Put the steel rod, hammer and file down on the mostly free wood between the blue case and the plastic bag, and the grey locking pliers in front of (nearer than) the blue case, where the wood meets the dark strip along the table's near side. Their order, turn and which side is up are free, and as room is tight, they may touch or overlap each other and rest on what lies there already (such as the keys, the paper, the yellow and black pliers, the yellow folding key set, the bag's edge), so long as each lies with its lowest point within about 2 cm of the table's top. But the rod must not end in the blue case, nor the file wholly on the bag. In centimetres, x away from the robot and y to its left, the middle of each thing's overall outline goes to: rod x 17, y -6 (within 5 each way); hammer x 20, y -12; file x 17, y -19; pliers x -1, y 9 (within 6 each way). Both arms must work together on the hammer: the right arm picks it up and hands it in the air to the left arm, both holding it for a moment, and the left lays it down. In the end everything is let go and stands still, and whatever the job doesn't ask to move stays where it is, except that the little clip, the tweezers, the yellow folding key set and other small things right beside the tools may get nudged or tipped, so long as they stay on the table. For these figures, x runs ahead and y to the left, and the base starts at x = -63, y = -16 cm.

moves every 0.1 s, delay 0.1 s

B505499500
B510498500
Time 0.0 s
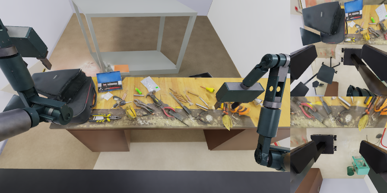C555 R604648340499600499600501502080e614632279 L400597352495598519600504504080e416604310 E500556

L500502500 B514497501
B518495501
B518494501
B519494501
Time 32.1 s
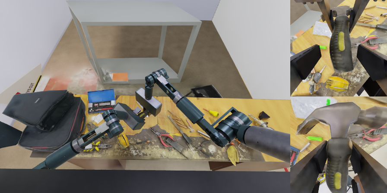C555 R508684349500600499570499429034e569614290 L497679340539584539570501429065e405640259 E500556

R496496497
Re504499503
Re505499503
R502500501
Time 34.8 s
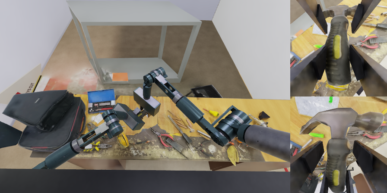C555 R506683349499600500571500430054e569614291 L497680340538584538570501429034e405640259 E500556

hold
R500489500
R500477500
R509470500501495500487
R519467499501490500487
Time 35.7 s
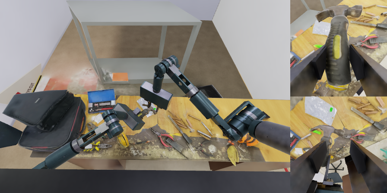C555 R520663346499600500588501453042e584614295 L497680340538584538570501429034e405640259 E500556

R526484498501487500500
R519489499501491500500
R510495500500496500500
R503499501
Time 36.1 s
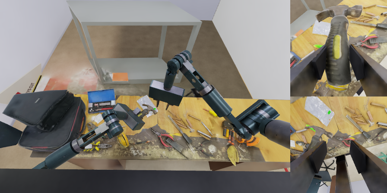C555 R529658345499600500594501466042e593614297 L497680340538584538570501429034e405640259 E500556

hold
hold
L500504501499501501490e500499503
L500514506499505501490e497498508
L498525513499509501490e493496514
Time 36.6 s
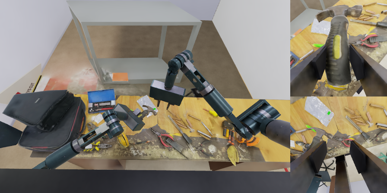C555 R529658345499600500594501466042e593614297 L497683340540585536567500426034e404640261 E500556

L492533521499511502490e490494520
L486537528499511501490e488491525
L479537535499510499490e486489527
L473534542500507498490e486487529
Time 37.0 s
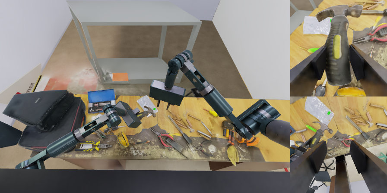C555 R529658345499600500594501466042e593614297 L493698351546585526553498415034e400636270 E500556

L466528549502504497490e486486529
L461520551503501496490e486485526
L460512551504498496490e487485524
L463507545504497497490e490487520
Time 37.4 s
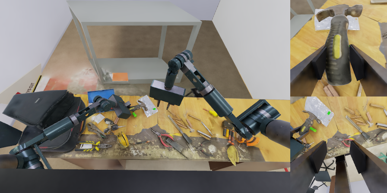C555 R529658345499600500594501466042e593614297 L478708372552581528550498414034e395631281 E500556

L469503536504497498490e492490515
L481500522503498498490e495494508
L493500508e498498503
L499500502
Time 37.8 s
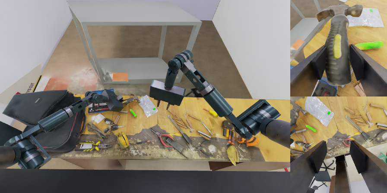C555 R529658345499600500594501466042e593614297 L469709382553578533553500415034e392627286 E500556

hold
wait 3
L500504500
L500508500
L500510500
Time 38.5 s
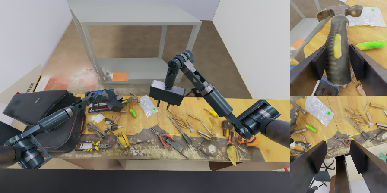C555 R529658345499600500594501466042e593614297 L469711382553578533553500415034e392627286 E500556

L500510500
L501510500
L501510501
L500509501499499501490
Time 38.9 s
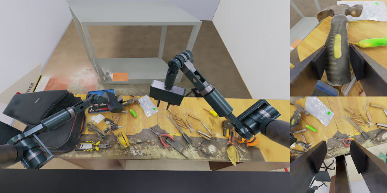C555 R529658345499600500594501466042e593614297 L469716382553578533553500415034e394627287 E500556

L500508500
L501506500
L501504500
L500502500500500500521
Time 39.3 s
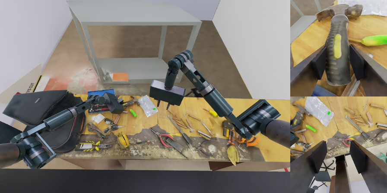C555 R529658345499600500594501466042e593614297 L469718382552579533554500416034e396626288 E500556

L500501500500500500521
L500500500500500500513
hold
hold
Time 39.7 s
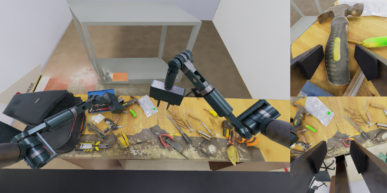C555 R529658345499600500594501466042e593614297 L470718383552578533554500416055e396626288 E500556

hold
L500490500
L500480500
L487473497499500502500
L473470494498500504500
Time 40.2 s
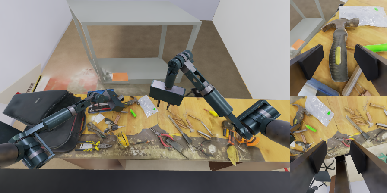C555 R529658345499600500594501466042e593614297 L469709383552579533554500416055e392626287 E500556

L464472491497500505500
L459472490496500507500
L459474491496500507500
L462475492497500506500
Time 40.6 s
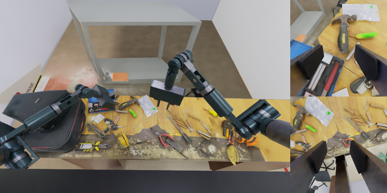C555 R529658345499600500594501466042e593614297 L452697379544585528554500416055e379625284 E500556

L470481494497500504500
L478486496498500503500
L490492498
L498498500
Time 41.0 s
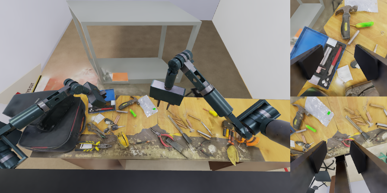C555 R529658345499600500594501466042e593614297 L442692376539588525554500416055e372623284 E500556

hold
hold
R502503501500499500500e502502498
R505514503502496502500e510508493
R511528504504493504500e521515485
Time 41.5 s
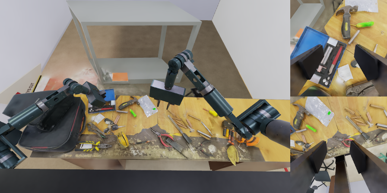C555 R529659347497600502595504469042e596616295 L442692376539588525554500416055e371623283 E500556

R520540504505491505500e530521477
R526546502507488505500e536523470
R531552498509486504500e541524462
R537553494510484503500e545521457
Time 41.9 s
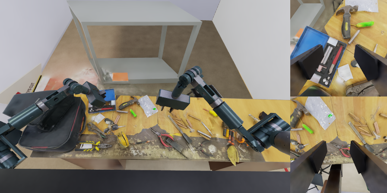C555 R539679348488598513598513488042e610624283 L442692376539588525554500416055e371623284 E500556

R541551489511482502500e548516452
R542547483512481500500e549511449
R544542476513480498500e548504449
R538534473513480497500e545499450
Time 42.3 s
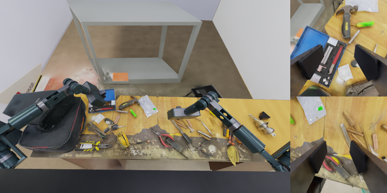C555 R555698343481594529597514521042e629629263 L442692376539588525554500416055e371623284 E500556

R534525473512481496500e539493456
R528518473510482497500e534490462
R522512476508485497500e528489470
R516508482506489497500e520491479
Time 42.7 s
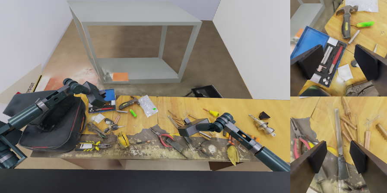C555 R567705333476589538588503548042e643626247 L442692376539588525554500416055e371623284 E500556

R509504488504493498500e512494487
R504501495e505497495
hold
hold
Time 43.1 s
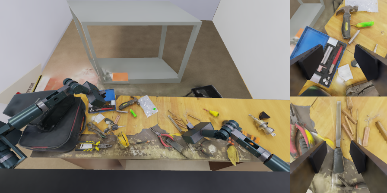C555 R569706330475588540585500553042e647624243 L442692376539588525554500416055e371623284 E500556

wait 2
R499504502500501500493
R498509504500501500493
R497510504
R497509504
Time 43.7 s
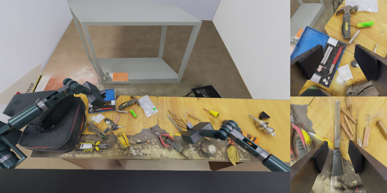C555 R569709331475588540585500553036e646625243 L442692376539588525554500416055e371623284 E500556

R497509503
R497509503
R497510504500501501500
R498510504
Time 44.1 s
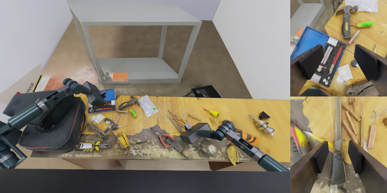C555 R568714332475588540585500552036e643627243 L442692376539588525554500416055e371623284 E500556

R497510503
R497509504
R497508503
R498508503
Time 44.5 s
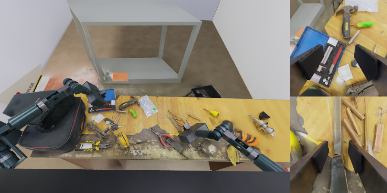C555 R567718334475588540586501552036e640629244 L442692376539588525554500416055e371623284 E500556

R498507503
R498505502
R499502501500501500464
R500500500500501500464
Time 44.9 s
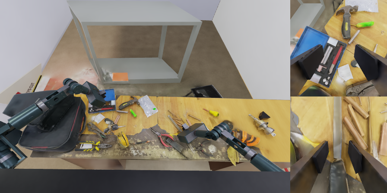C555 R567720335475588540585500552015e639629245 L443692376539588525554500416055e371623284 E500556

R500501499500500500486
R500500499500500500486
R500500500500500500486
R499490500
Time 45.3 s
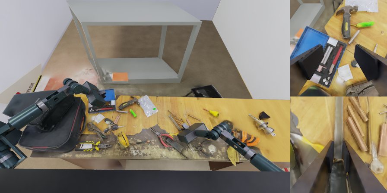C555 R566720335475588540586500552014e639629245 L442692376539588525554500416055e371623284 E500556

R499480500
R488473505500502500490
R478470510
R467470514500503501490
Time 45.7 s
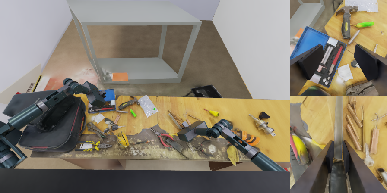C555 R562710336476589540586500550014e636630247 L442692376539588525554500416055e371623284 E500556

R461470516501504501490
R461472516501504501490
R462474515500503501490
R471479512500502500490
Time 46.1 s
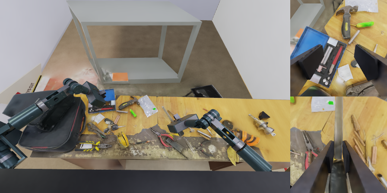C555 R547699343479589541589500545014e625634252 L442692376539588525554500416055e371623284 E500556

R478484509501502501490
R488492504
R497498501
hold
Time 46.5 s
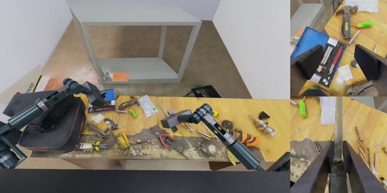C555 R541695345479588542590501543014e618635256 L442692376539588525554500416055e371623284 E500556

hold
R499502503499502500490e495501502
R494508510499506500490e485502507
R487514519499511500490e473502512
R481519524498515501490e461501516
